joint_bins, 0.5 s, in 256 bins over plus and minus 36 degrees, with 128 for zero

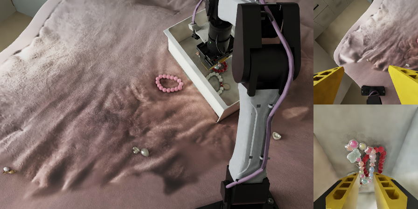R joints -14 118 91 -52 7 -29, 415 -352 60, 14 -15 -98, 24 -95 18, 27. L joints 12 77 101 -85 5 11, 273 275 321, 49 2 -87, 0 -100 -2, 94. Camera -130 5 706, 56 -18 -81, -29 -96 1

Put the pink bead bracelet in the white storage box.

128 128 128 128 129 128 110 128 128 128 128 128 128 255
